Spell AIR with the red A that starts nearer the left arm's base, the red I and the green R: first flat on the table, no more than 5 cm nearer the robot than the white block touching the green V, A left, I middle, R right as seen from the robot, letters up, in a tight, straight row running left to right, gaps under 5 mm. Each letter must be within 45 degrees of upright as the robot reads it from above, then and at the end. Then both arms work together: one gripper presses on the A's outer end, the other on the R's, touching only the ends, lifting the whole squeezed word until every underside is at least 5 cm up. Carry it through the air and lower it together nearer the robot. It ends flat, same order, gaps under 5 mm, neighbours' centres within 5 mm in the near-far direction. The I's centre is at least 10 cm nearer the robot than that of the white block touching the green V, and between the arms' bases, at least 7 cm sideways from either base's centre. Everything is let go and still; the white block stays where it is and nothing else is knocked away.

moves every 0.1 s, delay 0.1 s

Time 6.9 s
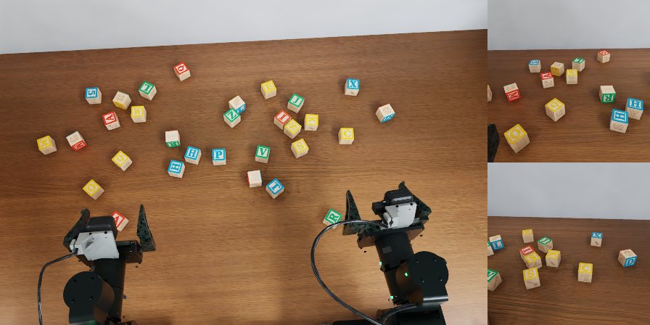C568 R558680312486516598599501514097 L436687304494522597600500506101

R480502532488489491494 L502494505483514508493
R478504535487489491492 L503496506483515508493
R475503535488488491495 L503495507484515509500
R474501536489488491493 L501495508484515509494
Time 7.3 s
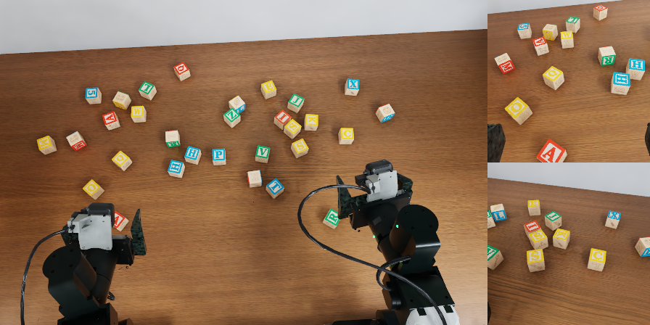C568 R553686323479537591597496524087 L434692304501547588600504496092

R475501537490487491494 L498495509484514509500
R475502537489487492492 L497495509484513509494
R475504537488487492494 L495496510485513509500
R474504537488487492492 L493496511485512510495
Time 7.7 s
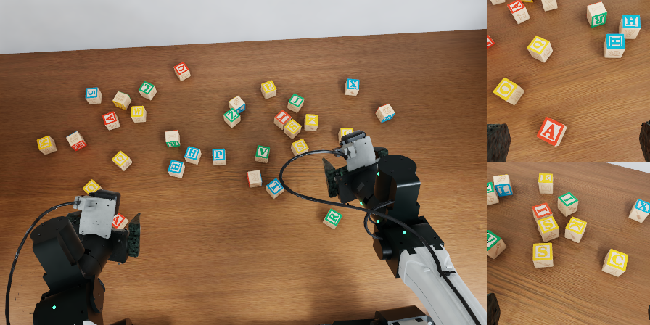C568 R546690334474555579593493536077 L434696304509568573598506483085

R473504538489487492495 L492498511484512510500
R473505538489487492492 L490499511484511510494
R473506538489487493494 L489499512484511511500
R474506538489487493492 L489500512484512511495
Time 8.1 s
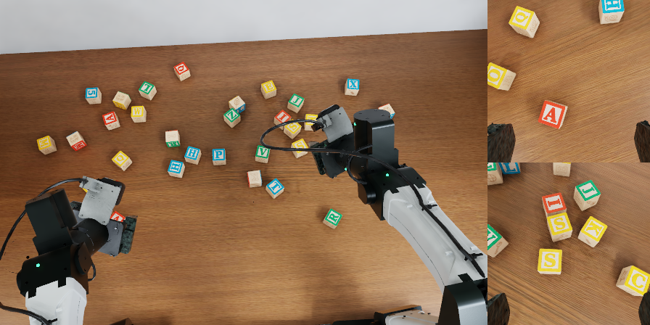C568 R539695346472571564588492548067 L433699304512584553596505471078

R474506538488487493495 L489501512483511511500
R473507538488487493492 L488501512484511511494
R472507539489487493494 L488502513483511510495
R473508538489487494492 L488503513483511510494
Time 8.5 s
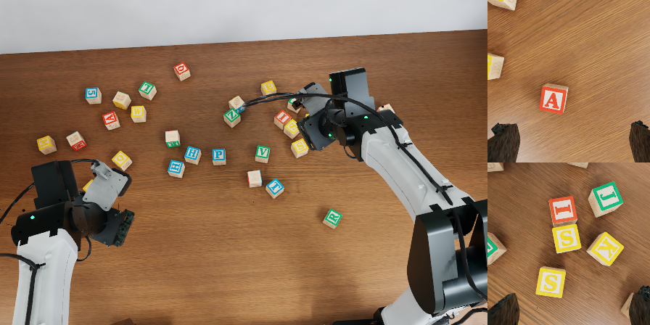C568 R533699357473585546581495558056 L431703305511595529591502460072

R475508536490488494495 L488503513484510510500
R481506526494491496500 L490500512490508508500
R483506521494491496500 L491500511490508508500
R485507517492491496500 L492501510489508507500
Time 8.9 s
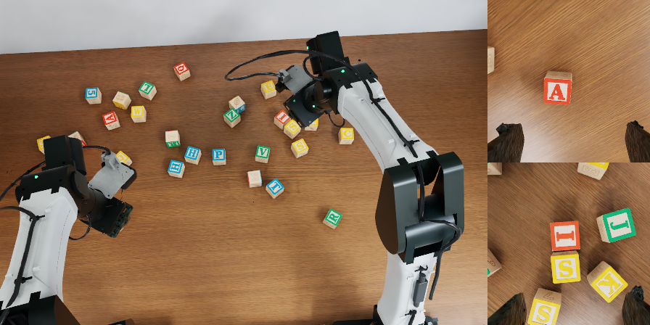C568 R527702366475592530575498567050 L429706306506599508588499452067

R487507516495492497500 L493501510492506506500
R490512510498494499500 L494504510497504504500
R492513504500496499500 L495505509500503503500
R493513503 L497507509500503502500
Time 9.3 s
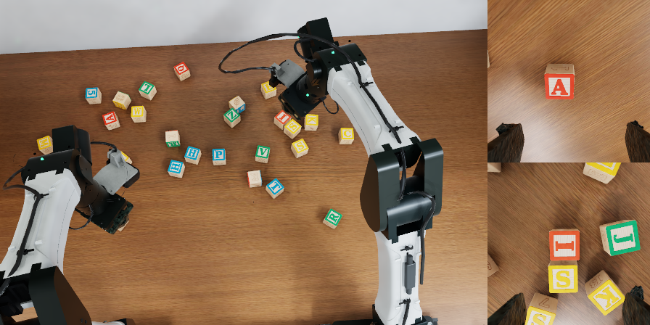C568 R525705370477595523571500571050 L428708306503600498585497448067

R493514503 L498509508500502502500
R494517500 L499509506
R495520498497498500500 L499509503
R495522497497498499500 L500511501
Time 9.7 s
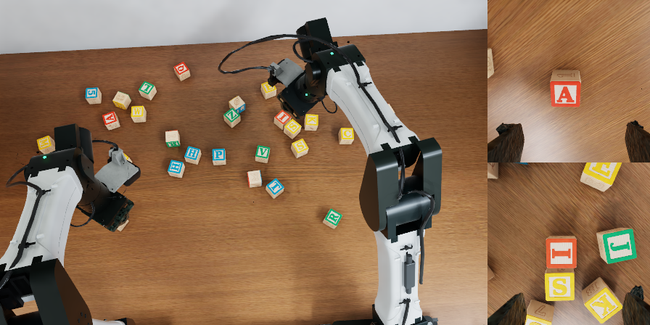C568 R524705371476594525570499571050 L427710308502600499585498447067

R495522497497498499500 L500513500
R495519497 L500510500
R495516497 L500507500
R495514498 L500505501
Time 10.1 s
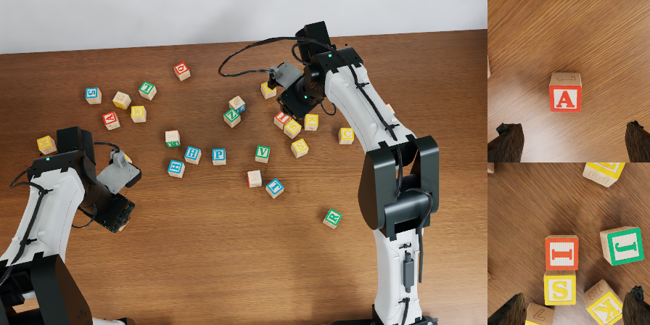C568 R525708371477594524570499571050 L427712308502600499585498447067

R495513498 L500505501
R495513498 L500505501
R496511498 L500504501
R498506498 L500503501
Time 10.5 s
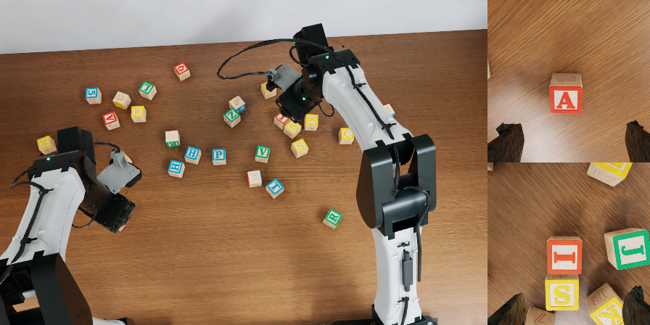C568 R524710371477595522569500572050 L427712308501600499585498447067

hold
hold
hold
hold
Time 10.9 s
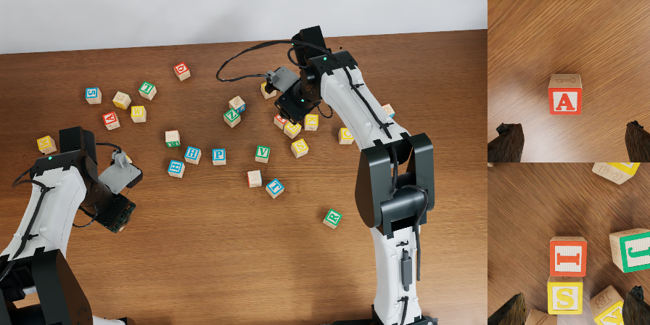C568 R523711370477595522569500572050 L427713308501600498584498446067

R496507502 L496506501
R492515505 L493513500500501500500
R492529503500501500500 L493525497
R494539502 L494534494
R498536499498503500500 L495532493498500499500
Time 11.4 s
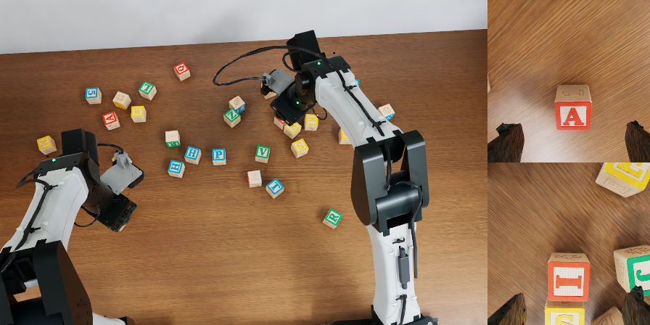C568 R521717372476594524568499573050 L427718309501600500583499444067

R501530498497503500500 L496526493
R502523498498503500500 L496520495
R501513499 L497513496
R501507499 L497507495
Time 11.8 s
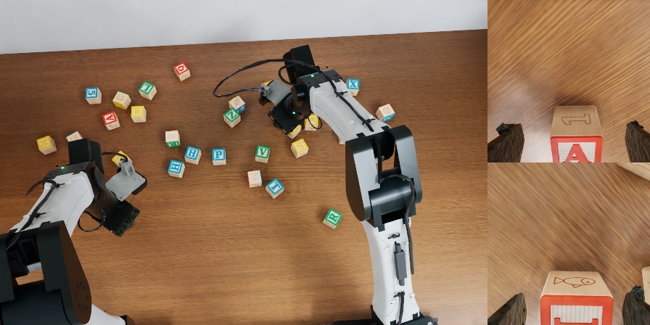C568 R520727372476594522568500573050 L426727309501600499583499444067

R501502500 L497502496
L497501497
L497501496
L497501496
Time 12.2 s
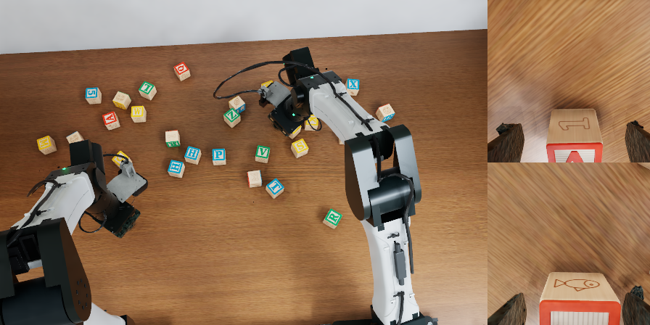C568 R520728372476595522569500573050 L426728308501600498583498444067

R501500501500501500469 L498500498499499500460
R501500501500501500469 L499500499500500500460
R501501501500501500486 L499499500500500500473
R501500501500500500491 L499499500500500500490
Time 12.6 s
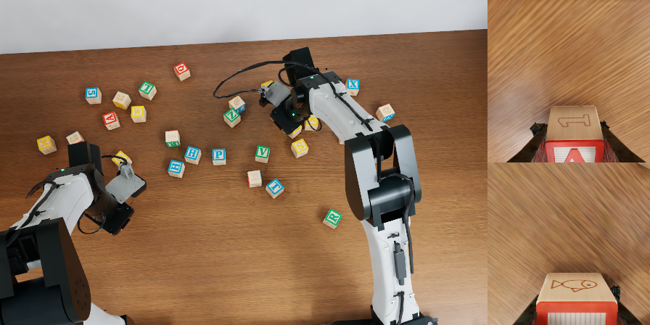C568 R520728372476595522569501572029 L425728308501600498583498444030

R501500500500500499491 L500499500500500500490
R501500500500500499491 L500499500500500500491
R499483505 L499487505
R497465510 L498475510
R495448511502499501490 L497458515
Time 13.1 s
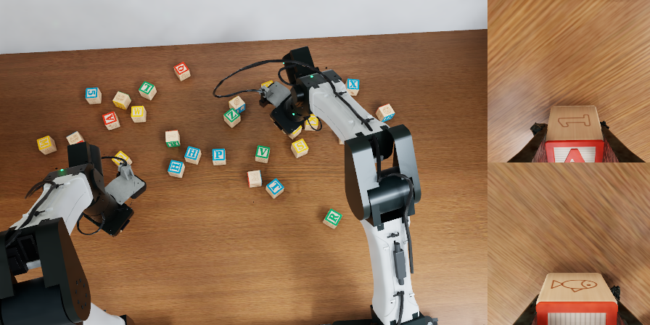C568 R521727371477595519570502572029 L426727306502600495583496444030

R494437512505498501490 L496445519506499502490
R487443498505492501490 L497445518507495502490
R479446490506486502490 L498450519508491503490
R471457479506482502490 L500468518507489502490
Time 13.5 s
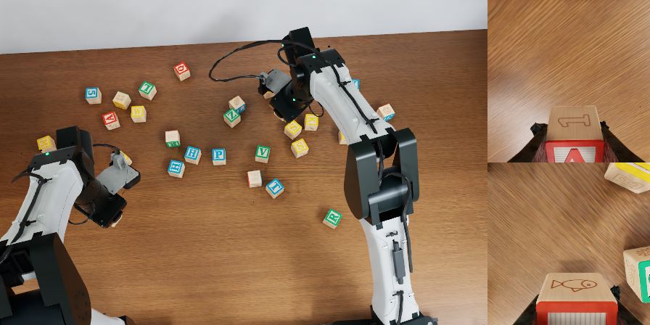C568 R519716371478596516568503573029 L425714308502600493584494446029

R465459475508481503490 L501480515505488502490
R464465471507481504490 L502487513504488501490
R465473469505482504490 L503489513504489501490
R466478468504483504490 L505492514504489501490
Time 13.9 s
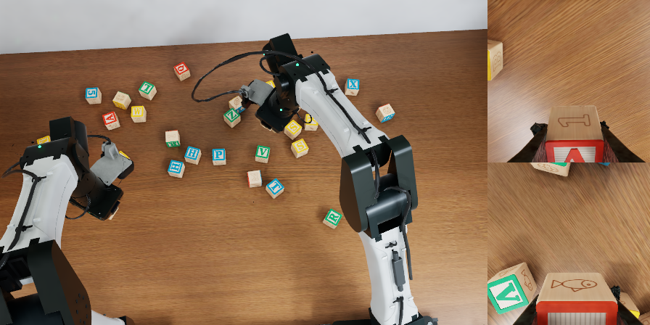C568 R510712362476596513554502584029 L425710310502600495589496455029

R466480468504484504490 L506493514503489501490
R474477477505487505490 L505493512503492501490
R474475477505487505490 L504494512503492501490
R473476475505487505490 L504495513502491501490
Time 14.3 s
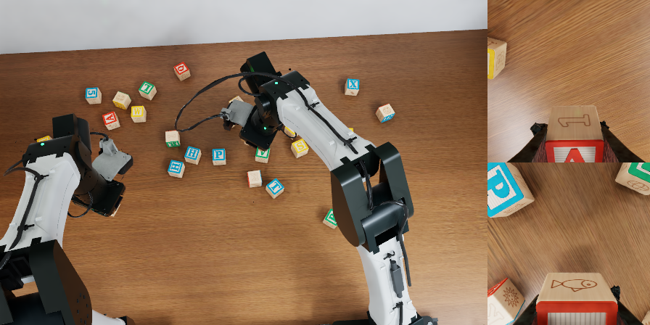C568 R501714352474596509542503591029 L426709311502600496593497463029

R468477469504485505490 L505496513502490500490
R472477475504487505490 L504496513502492500490
R473478476504487505490 L504495512503492501490
R472479475504487505490 L505495513503491501490
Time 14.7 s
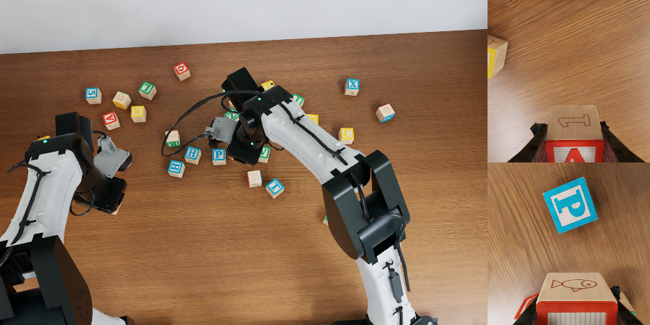C568 R493714343473596506530503595029 L426710312502600496595497470029

R468479469504485505490 L506495514502490501490
R473478475504488505490 L504495513503492500490
R474478475504487506490 L504495513503491500490
R473478475503486506490 L505495513503491501490
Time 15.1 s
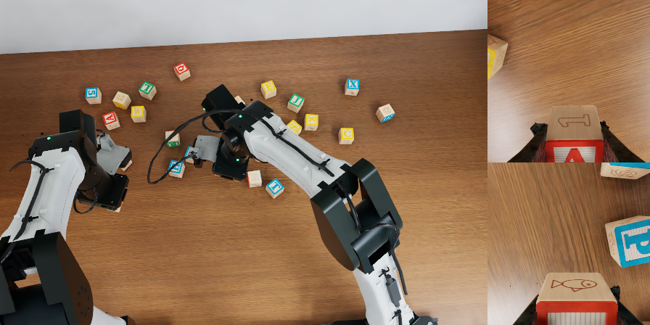C568 R484715334473596502518503598029 L427710313502600496597497477029

R470479472503485506490 L505496515503490501490
R470482472503483506490 L506496516503488501490
R476485476502483505490 L506496517503487501490
R484486484502486505490 L505496516503489501490
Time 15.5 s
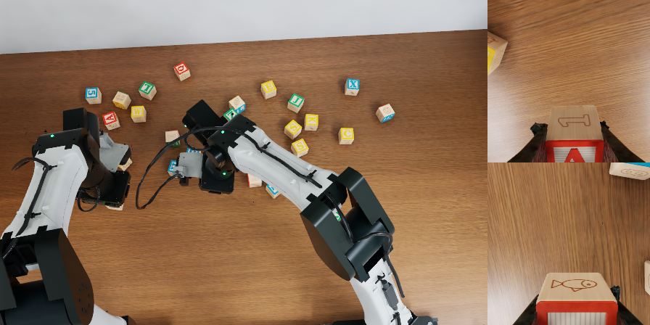C568 R476715325472596499504502600029 L428711314502600495599498486029

R490492491502491505490 L504496515503490501490
R493497495501494504490 L504496514503491501490
R496500495500496504490 L504495514503492501490
R496501495500496503490 L504495513503493501490
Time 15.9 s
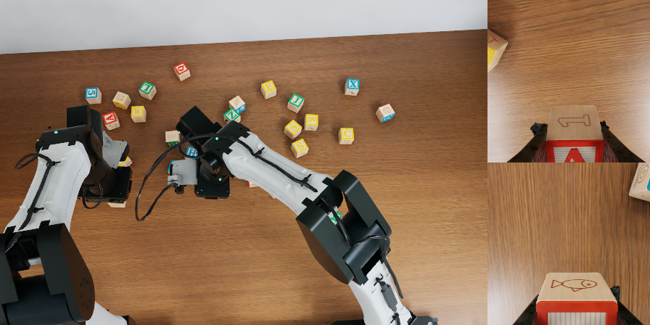C568 R474716323470595499497500600029 L429711316502600495600498495029

R497503494499497502490 L503495513503494501490
R496500495500497502490 L503495512503495500490
R497502495499497502490 L503495512503495500490
R497505495499497502490 L503494511503495501490
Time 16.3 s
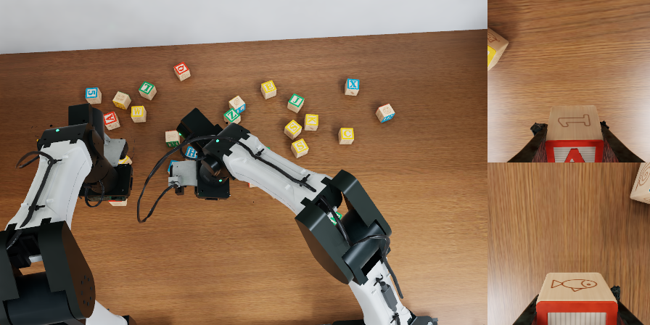C568 R474717323469595499496500600029 L429711316502600495600498501029

R498507495499497502490 L503495511503495501490
R498505494499497502490 L503495511503496500490
R498502494498497501490 L503495511503497500490
R497499495499498502490 L503494511503498500490
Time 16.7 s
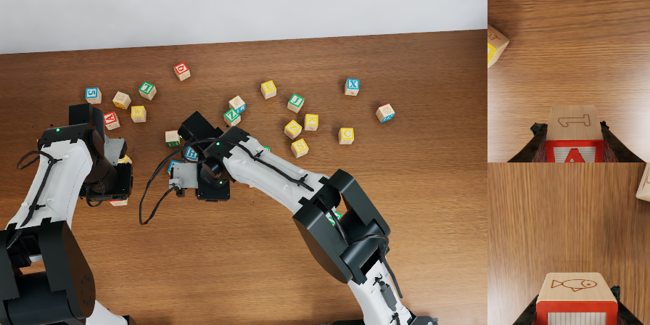C568 R474719323469595499496499600029 L429711317502600495600498504029

R497498496499498502490 L503494511503499500490
R497497496499498502490 L503496508
R497497495499497502490 L502498504
R497497496499498502490 L501500502
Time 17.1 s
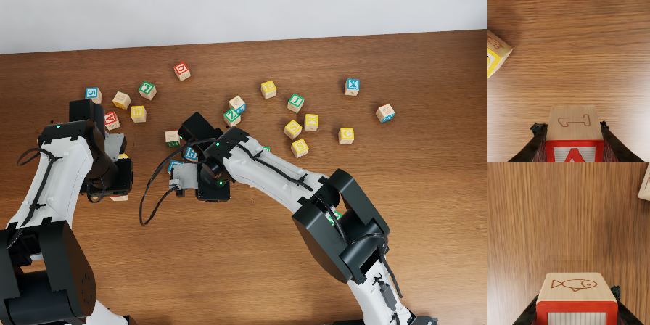C568 R474719323469595499495500600029 L430710319501600497600499505029

R498497497
R499497498
R500497499
R500497500
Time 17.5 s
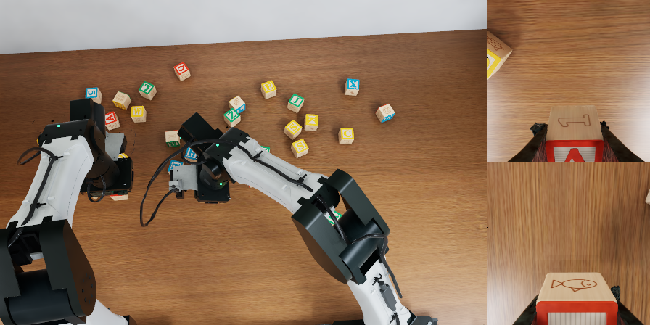C568 R473720322468595497494501600029 L430710319501600497600499506029

R500496501
R499496501
R499496501
R499496501
R500496501
R499496501
R499497501
R499497501
R500497501
R500497501
R500497501
R500498501
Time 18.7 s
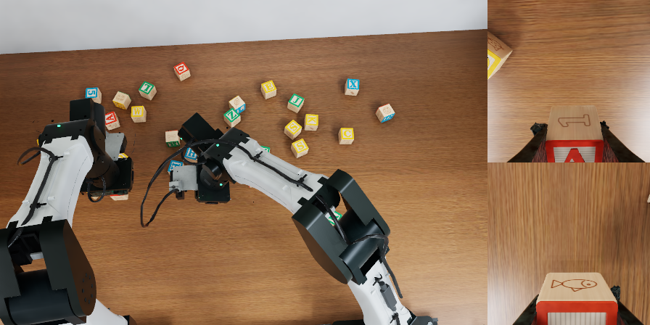C568 R473719322468595497494501600029 L430710319501600497600499506029

hold
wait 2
R498504499
R497508498
R497518497
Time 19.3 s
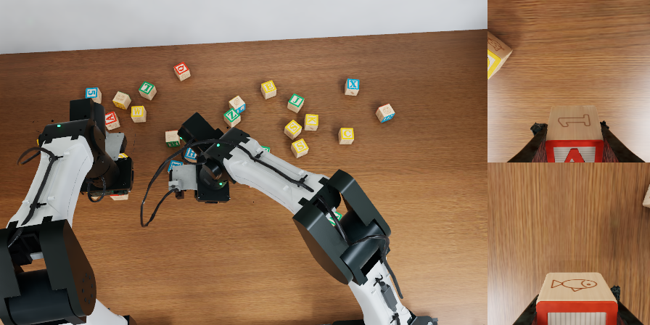C568 R472719322467594498494500600029 L430710319501600498600499506029

R499527497
R501529496498500497490
R504530496497501496490
R504527496496501496490
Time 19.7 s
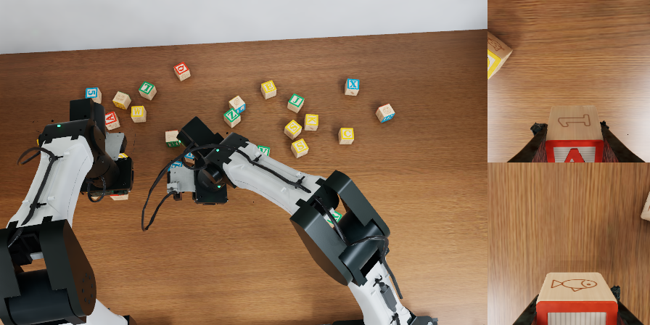C568 R471721322464593500493497600029 L430710319501600498600499506029

R506526495496501495490
R505524495496501495490
R505523495496501495490
R505523496496501496490
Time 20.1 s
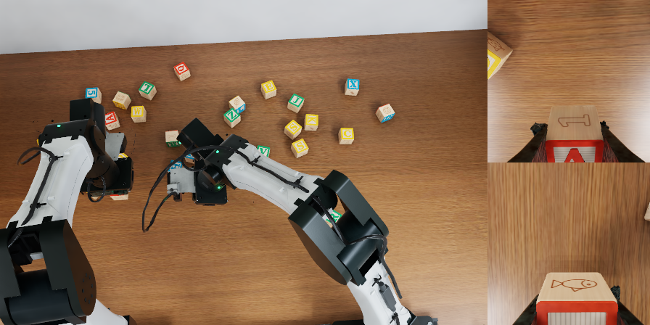C568 R471722322464593500493497600029 L430710319501600498600499506029

R505523496496501496490
R505519497497501496517
R503510498498501498517
R501503500500501499511
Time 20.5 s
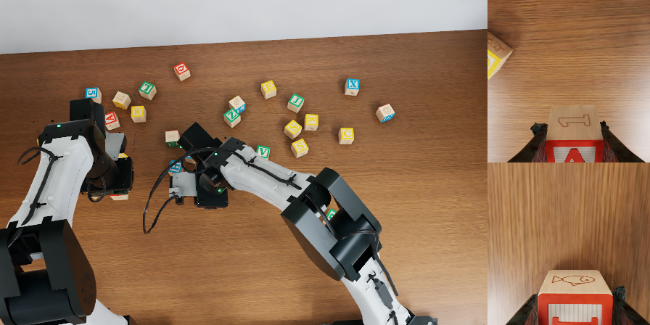C568 R472727321467594497493500600039 L430710319501600498600499506029

hold
hold
hold
R497486503
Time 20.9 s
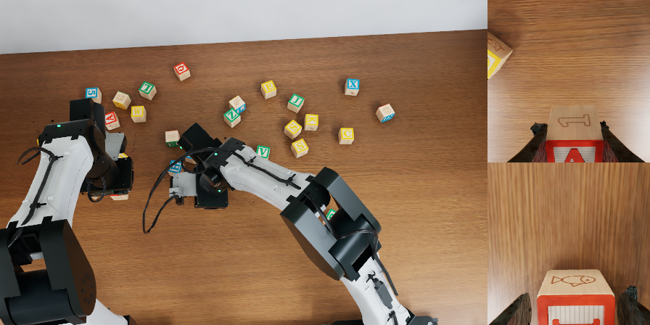C568 R472727321467594497494501600045 L430710319501600498600499506029

R494472506
R491467509
R490458511503500503500
R495453506
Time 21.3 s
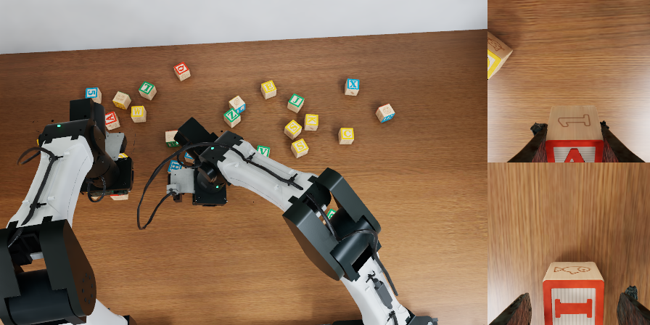C568 R471723321469595496494502600045 L430710319501600498600499506029

R496456505502501502500
R505454505504504502500 L502499500
R515452504504508500500 L505500500
R528458501504511499505 L510500500
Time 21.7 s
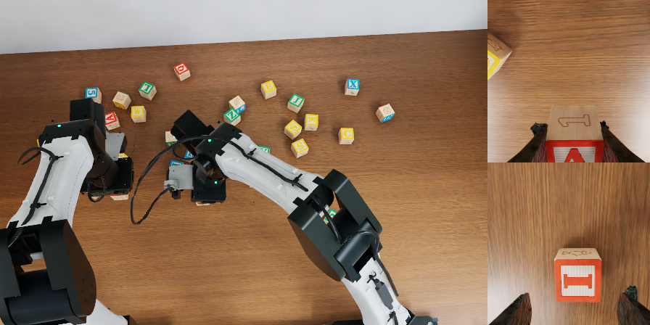C568 R473716320473596494496505600045 L430710319501600498600499505029

R538469500504512498505 L513500501
R542481498502511497500 L513500500
R545486501502512497500 L514500500
R545486501503511498500 L516500500500497500490
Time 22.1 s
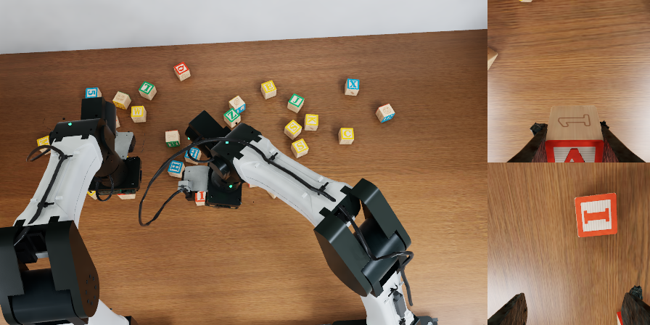C568 R484712317478597495505506600049 L434710320501600498600499503030

R544485500503511498500 L517500500500497500490
R544484500503511498506 L517500500500497501490
R544486500503511498506 L517500500500496501490
R544487500504511497500 L517500500500496500490
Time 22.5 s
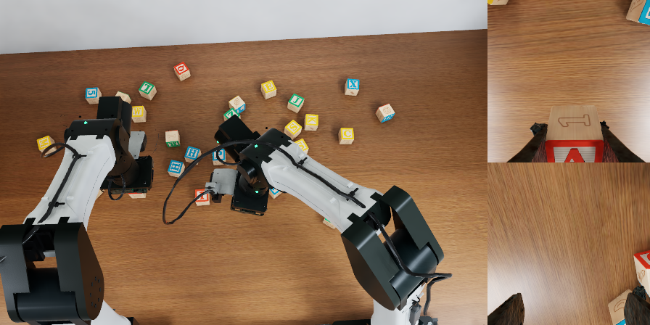C568 R498712314483598496516507598054 L440710320501600498600499502030

R544488500504511497500 L517499501500496500490
R544488500504510497500 L517500501500496500490
R545489499503510497500 L517500501500497500490
R545490499503510497507 L517500501500497500490
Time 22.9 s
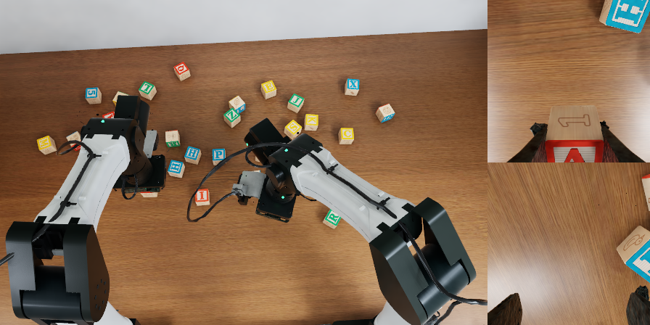C568 R513712312488599497527507596055 L447710321501600498600499503030

R546491497503510496507 L517500501500497501490
R546491496503509496500 L517500501500496501490
R546491495502509495500 L516500501500496501490
R547492495502509495500 L516500501500496500490
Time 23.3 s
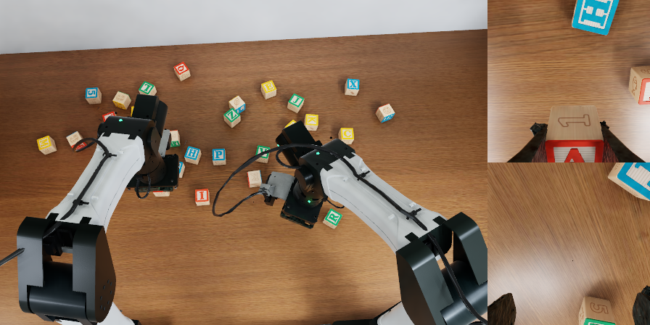C568 R527712310492600498538505592061 L453710321501600498600499502030

R543493495502508495500 L514500501500497500490
R539495495502508495500 L512503500499497500490
R533496496502508495500 L509505500499497500490
R525495497502506496500 L506505500499497500490
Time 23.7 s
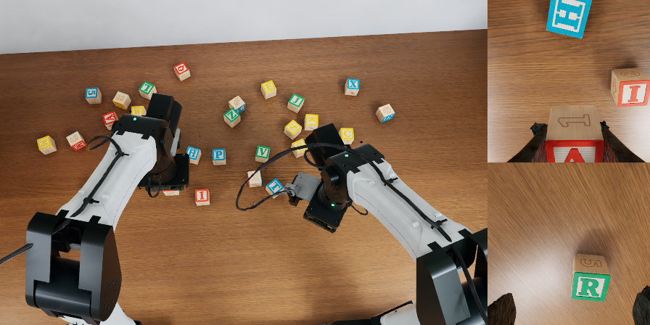C568 R539713308497600498548504588061 L458710322501600498600499503030

R516499500502504497500 L503509500500497501490
R510501501502502498500 L501512500
R508503501 L500515497
R507504502 L498516492497498501490
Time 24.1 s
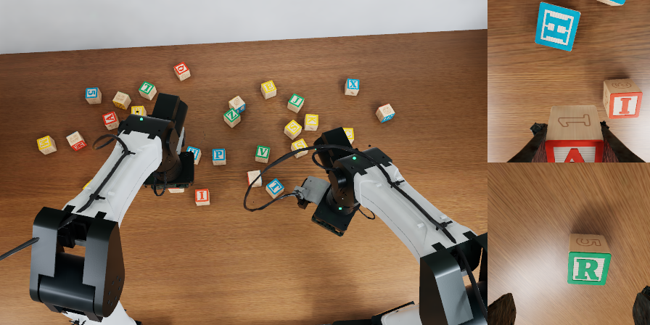C568 R544715307500600497551503586061 L460712324502600501600498504030

R506504502 L497517488496498501490
R506502501 L497515488496498501490
R505503502 L497514488496498501490
R505505502 L497515488496498501490
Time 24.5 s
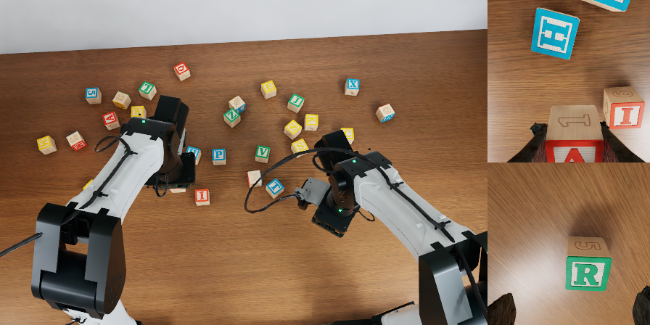C568 R544717307500600498551502586061 L460714325502600502600498504030

R505507502 L496517488495498501490
R506504501 L496515487495498501490
R506501501 L497512488496498501490
R505499502 L497509488496498501490
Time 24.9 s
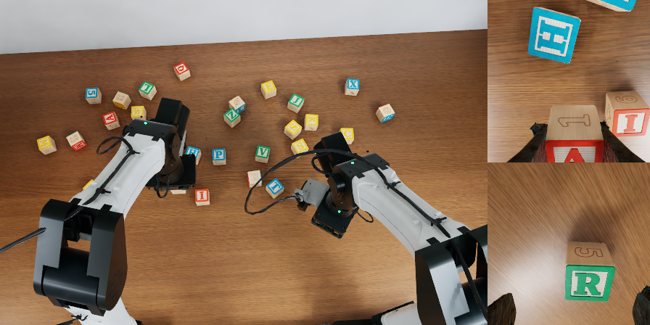C568 R544719307500600498551502586061 L460717325502600501600498504030

R505499503 L496507489496498501490
R505499503 L497507489496498501490
R504499502 L497507489496499501490
R502499501 L497506490497499501490
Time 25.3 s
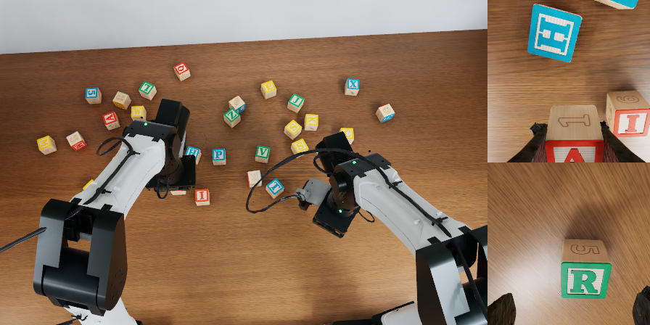C568 R545719307501600498552502585061 L460718324502600500600498505030

L498504493
L498502496
hold
hold
